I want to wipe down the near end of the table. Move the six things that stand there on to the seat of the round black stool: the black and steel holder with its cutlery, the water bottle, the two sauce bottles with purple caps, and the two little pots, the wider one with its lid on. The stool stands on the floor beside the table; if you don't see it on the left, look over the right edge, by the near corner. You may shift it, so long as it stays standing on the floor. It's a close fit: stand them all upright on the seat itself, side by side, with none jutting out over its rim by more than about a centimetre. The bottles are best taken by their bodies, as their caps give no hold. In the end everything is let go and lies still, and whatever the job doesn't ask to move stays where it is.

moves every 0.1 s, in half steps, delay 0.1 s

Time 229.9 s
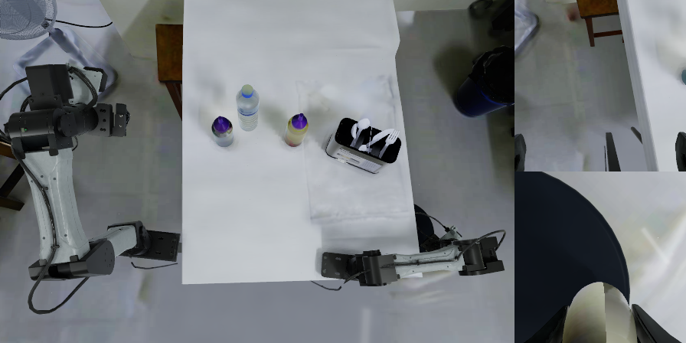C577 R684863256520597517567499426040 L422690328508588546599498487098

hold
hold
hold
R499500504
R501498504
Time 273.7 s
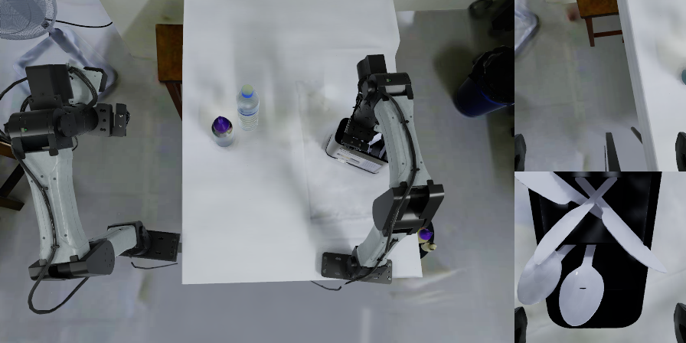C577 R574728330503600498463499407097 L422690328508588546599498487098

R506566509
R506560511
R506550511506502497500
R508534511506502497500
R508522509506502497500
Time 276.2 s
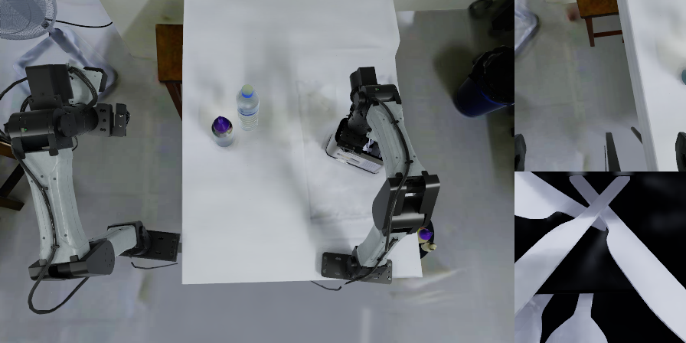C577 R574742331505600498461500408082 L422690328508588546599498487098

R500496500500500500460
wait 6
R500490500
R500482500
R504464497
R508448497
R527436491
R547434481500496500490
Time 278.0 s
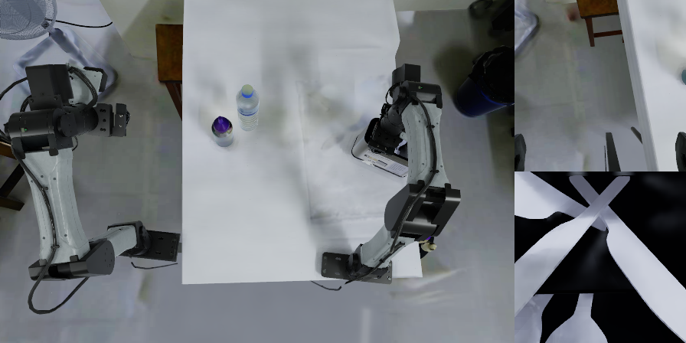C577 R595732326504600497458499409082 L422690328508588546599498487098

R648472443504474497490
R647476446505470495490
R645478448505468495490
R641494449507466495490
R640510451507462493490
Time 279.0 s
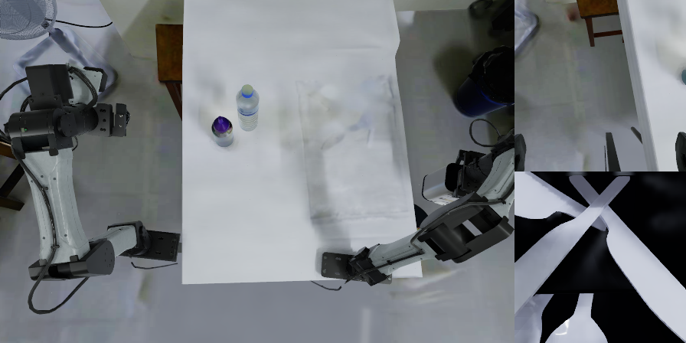C577 R647745297501600495478495403082 L422690328508588546599498487098

R554642486512448488490
R543642490516446485490
R537642489518444485490
R527638489518444485490
R521634492517444483490
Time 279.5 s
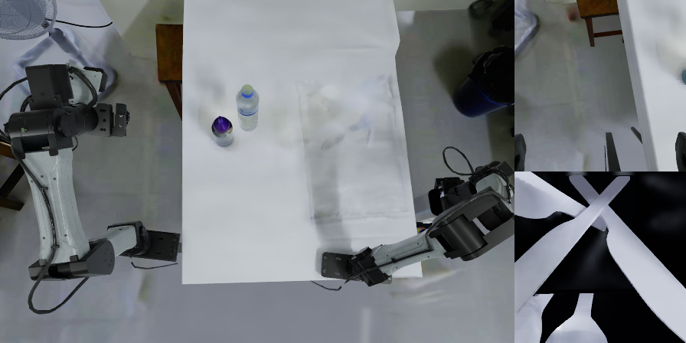C577 R648776285498600493505493400082 L422690328508588546599498487098

R522624498519452482490
R523614506519458482490
R531596517519468482490
R535582524519476482490
R536560530517482483490
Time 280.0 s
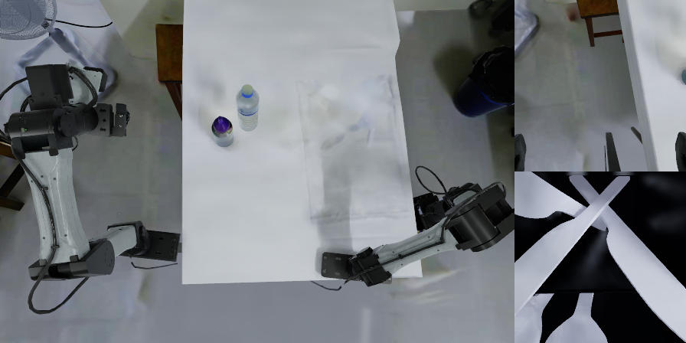C577 R645801278498600495528495404082 L422690328508588546599498487098

R534546531518488485490
R527530528516492487490
R525518526514494489490
R521508525513496492490
R518504523511496492490
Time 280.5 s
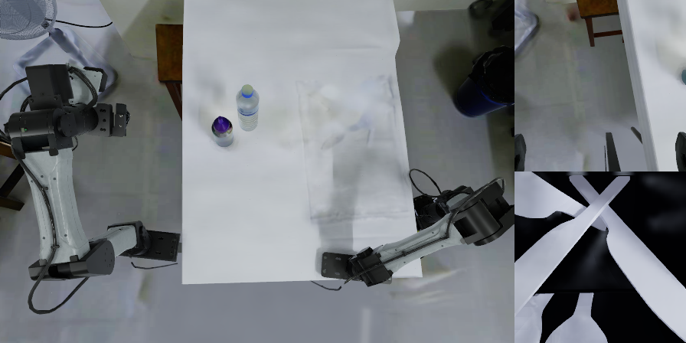C577 R647809279502600497532497405082 L422690328508588546599498487098

R518502521511496494490
R516500520511496494490
R516500520511496494490
R516500522511496494490
R516500522511496494490
R516500520511496494490
R516500520511496494490
R516500520511496494490
R514500520511496494490
R514500520511496494490
R513500516509496494490
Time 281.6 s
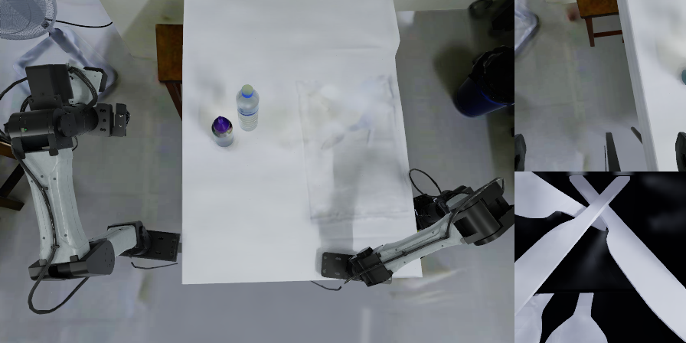C577 R648810279503600498532498405083 L422690328508588546599498487098

R508500513508496497490
R506500513506498497490
R506500511506498497490
R506500511506498499490
R508500511506498497490
R506500511508498497490
R508500513508498497490
R506500511506498497490
R506500511506498497490
R506500511506498497490
R506500511506498497490
R506500511506498497490
R506508511506498497490
R506514509506498499490
R505534507
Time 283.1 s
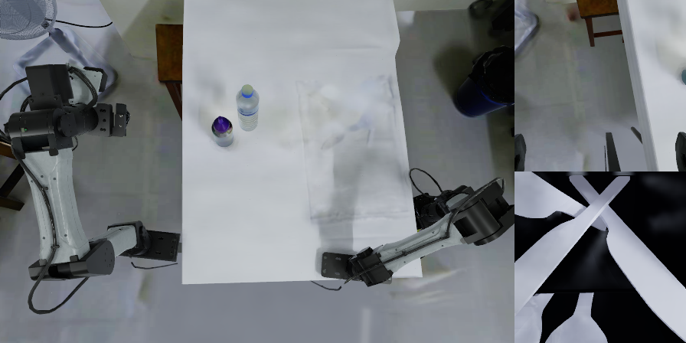C577 R649810280504600500533499406083 L422690328508588546599498487098

R505550507
R508570511
R515578514505498495490
R521584515507500493490
R523584516507500493490
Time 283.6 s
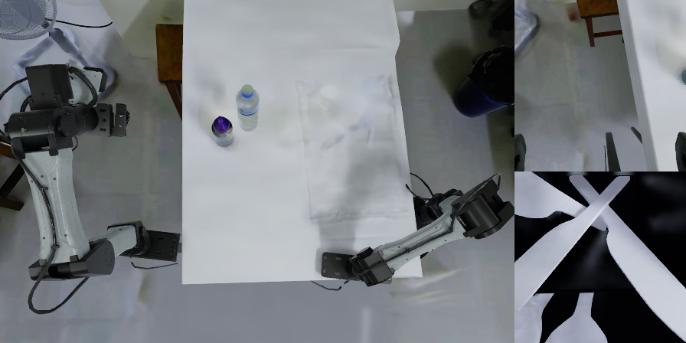C577 R646823279501600499533498406083 L422690328508588546599498487098

R524584518507500493490
R521582517507500493490
R519576515507498493490
R517568513507500493490
R514554512505498495490
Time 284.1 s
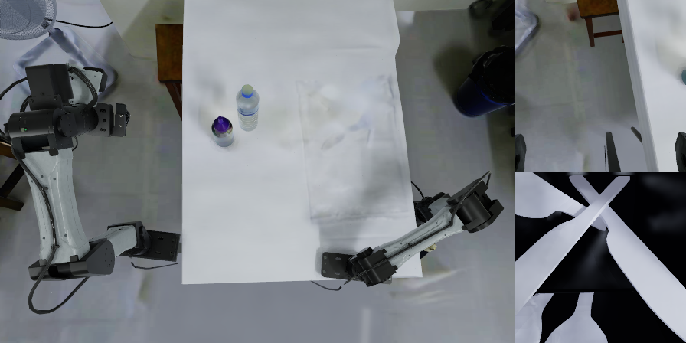C577 R647840280503600500533499406083 L422690328508588546599498487098

R514544512505500495490
R514534512505500495490
R512526512505500495490
R510518508
R507512507
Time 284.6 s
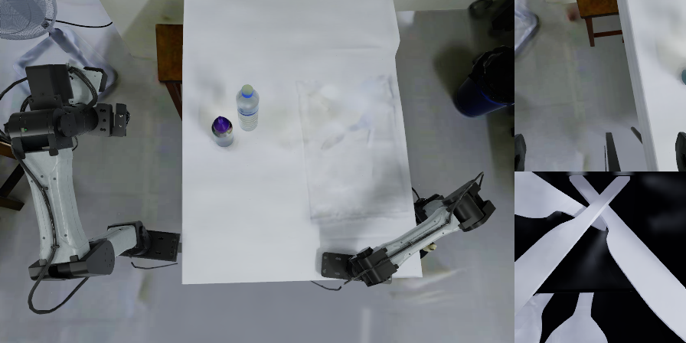C577 R648850280504600500533499406082 L422690328508588546599498487098

R507508507
R507504507
R507502507
R505502507
R505502507
R505502507
R505502507
R505502505
R505502505
R505500505
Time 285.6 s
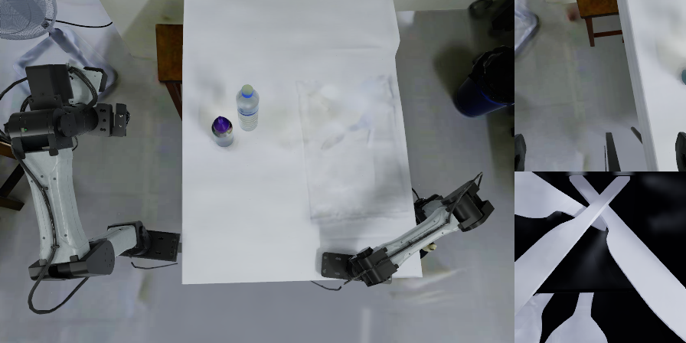C577 R648851281504600501533499406082 L422690328508588546599498487098

R503500506
R503500506
R503500506
R505500503
R505500503
R503500504
R503500504
R503500504
hold
hold
hold
R503500504
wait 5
R500508498
R500516498
R500514500500498500516
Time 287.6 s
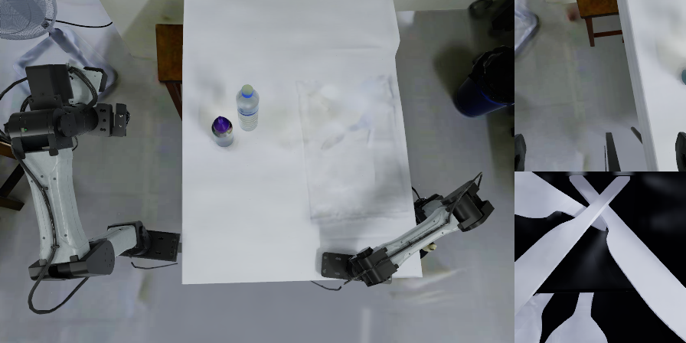C577 R649851281505600502533500406083 L422690328508588546599498487098

R498510498500500500516
R498510498500500500515
R488508492
R477510486495500507500
R475510484495500509500
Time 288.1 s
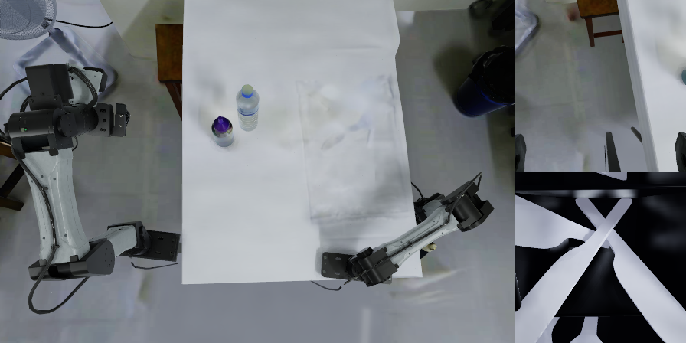C577 R653852284509599505533501406097 L422690328508588546599498487098

R473498484494500509500
R471486483494500511500
R471470483494500511500
R473452483494500511500
R486420492497500507500
R498398500
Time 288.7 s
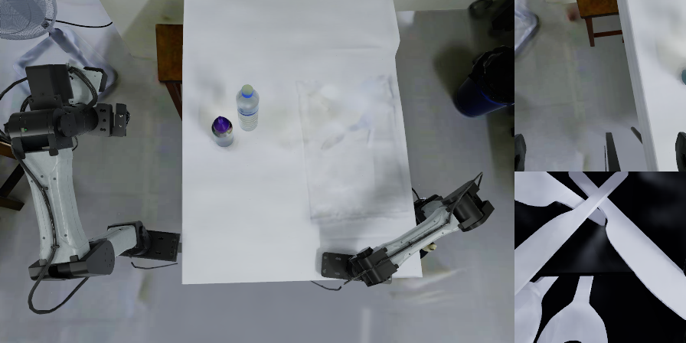C577 R648851281505600502533500406097 L422690328508588546599498487098

R505374507
R506364509498502500500
R509354515498504500500
R507348517
R505344528498502500500
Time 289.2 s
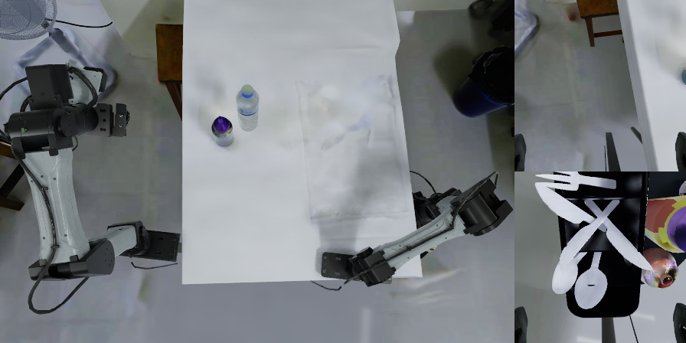C577 R654825284510599505532502405097 L422690328508588546599498487098

R497342531496500501500
R481344530496494499500
R470346528494490499500
R452348527495482495500
R439350525495476493500
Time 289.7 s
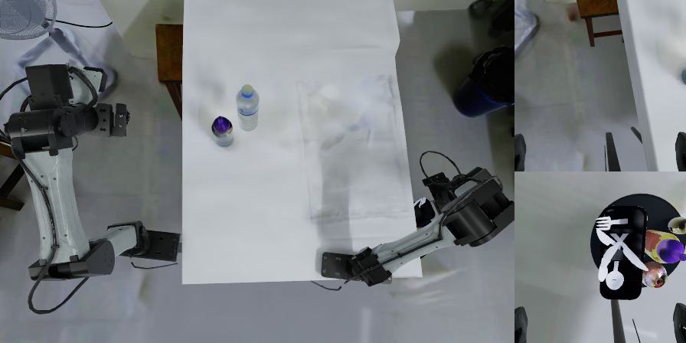C577 R658793296518598511537504407097 L422690328508588546599498487098

R421356524496466491500
R410364522496460489500
R392378519496454489500
R382386521498450488500
R370398521498446490500
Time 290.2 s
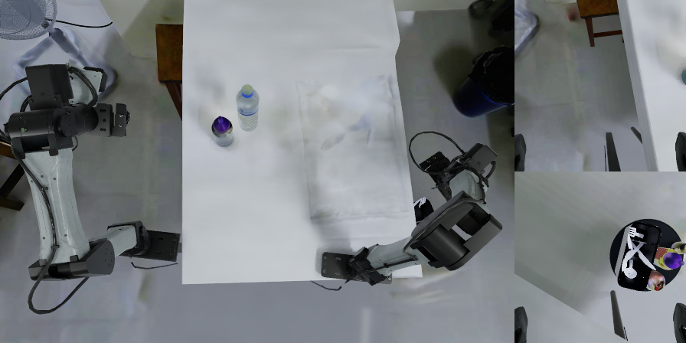C577 R645763306525594522558504419097 L422690328508588546599498487098

R363406520500444490500
R353420518501442492500
R348432515501442492500
R344442511503442493500
R343446509503442493500
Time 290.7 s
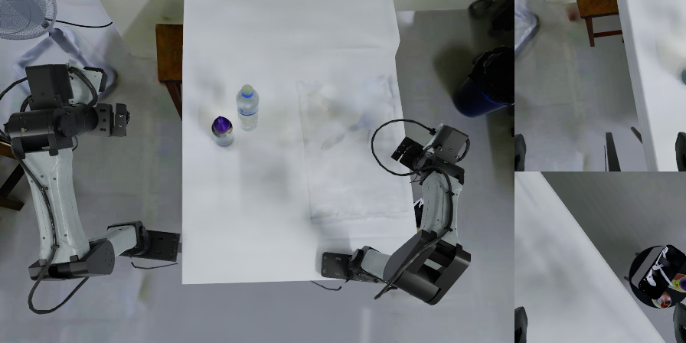C577 R619743316522590538585502447097 L422690328508588546599498487098

R343448508505442495500
R345448509507444495500
R350446510511444496500
R352438514515446495500
R355426520520446497500
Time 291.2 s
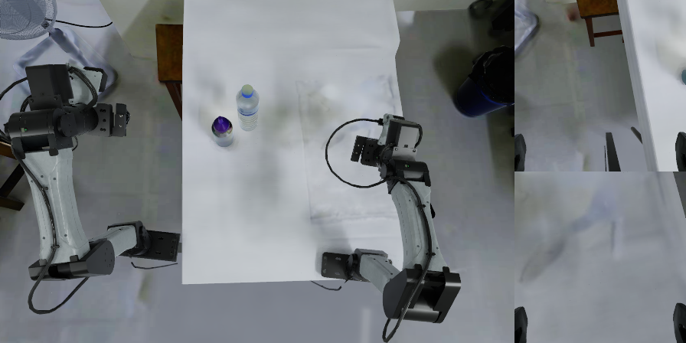C577 R587733321506586550599502486097 L422690328508588546599498487098

R354416524524446498500
R356414523525448502500
R356414522525448504500
R354418522525446506500
R348424525525446506500
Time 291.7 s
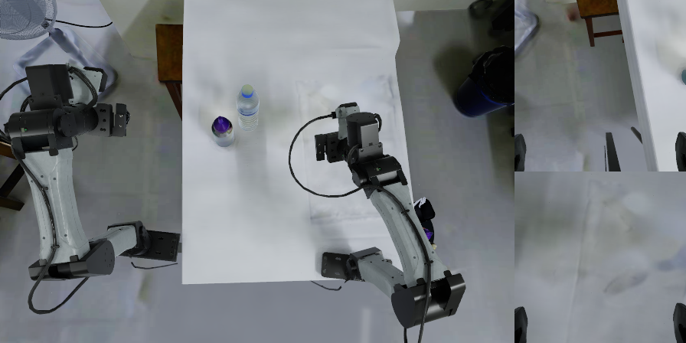C577 R560720326487579560598501520097 L422690328508588546599498487098

R346434525524448508500
R346440527524450510500
R362454533520456511500
R372468537518462511500
R396488541516472509500
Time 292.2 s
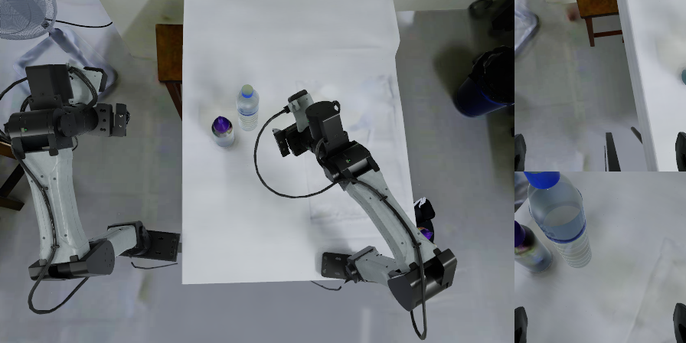C577 R530710331463571560586501551097 L422690328508588546599498487098

R414500542514480510500
R438504537512488508500
R452502537511492506500
R464492527511494506500
R471486521509494506500
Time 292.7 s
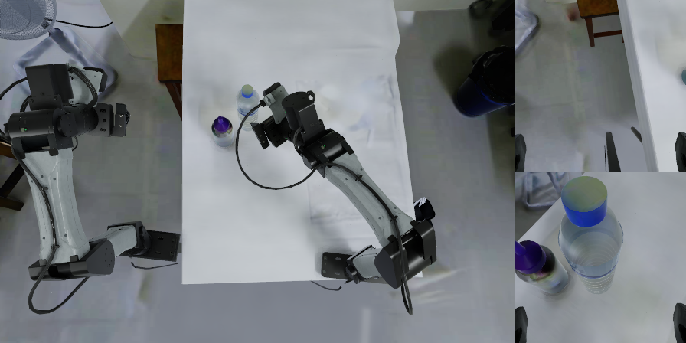C577 R515715339455568558580502560097 L422690328508588546599498487098

R478482512509496505500
R481480509509496505500
R485482505507496503500
R487484504507496503500
R489486504505496503500
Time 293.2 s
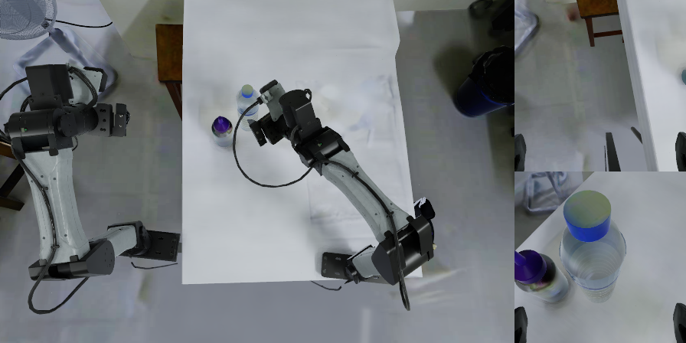C577 R514715340454566559579501561097 L422690328508588546599498487098

R488486502505496503500
R488486502505496503500
R488486502505496503500
R489486504505496503500
R489486504505496503500
R489488504
R491490504
R490490502
R492492501
R492492501
R492492501
R492492501
R492492501
R492492501
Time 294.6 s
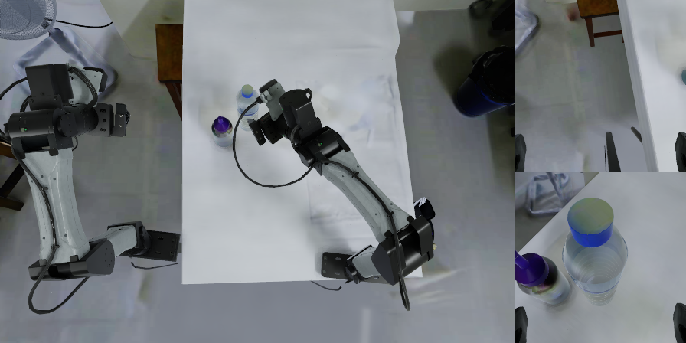C577 R513714341452565559579501562097 L422690328508588546599498487098

R494494501
R496496501
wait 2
R495504505
R490508510
R481520520
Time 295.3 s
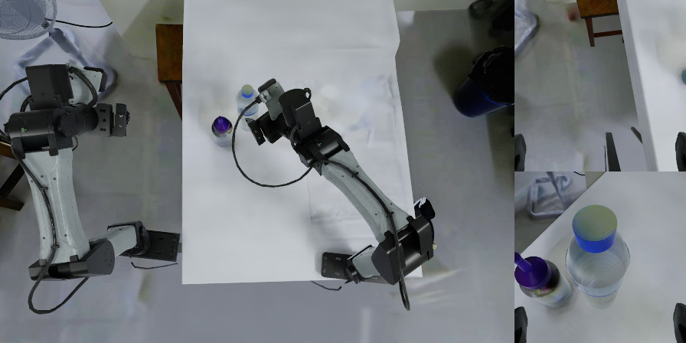C577 R512713341451564559578501562097 L422690328508588546599498487098

R474528527
R468536536
R465538543
R465536545
R469534544
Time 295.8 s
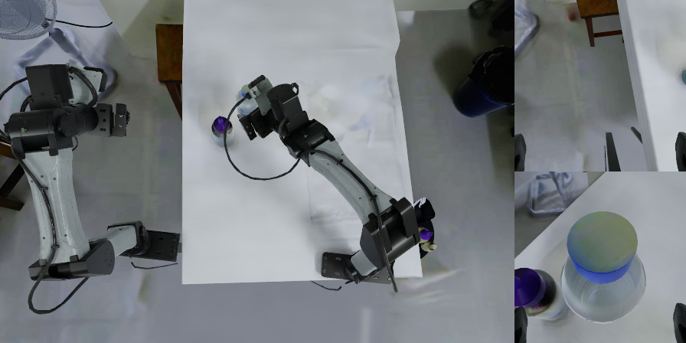C577 R506721347451565558577501564097 L422690328508588546599498487098

R474526537
R479520532
R486512523
R493506517
R498504511
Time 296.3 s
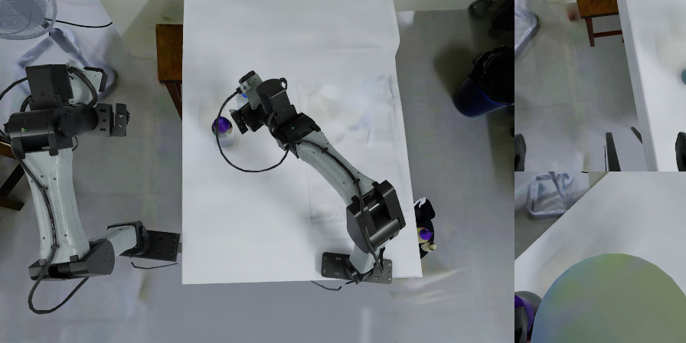C577 R501726352450565558577501564097 L422690328508588546599498487098

R501502508
R503502506
R503504504
R503504504
R503504504
R503504504
R503504504
R503504504
R503506504
R503506504
R503506504
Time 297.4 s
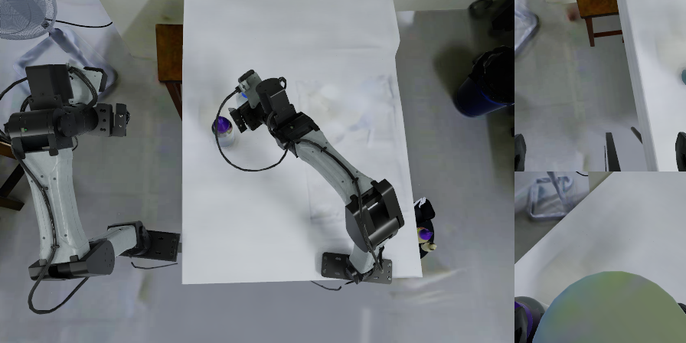C577 R501726353450564558577501564097 L422690328508588546599498487098

R502504502
R502502502
R502502502
R505502503
R505502503
R505502503
R505502503
R505502503
R505502503
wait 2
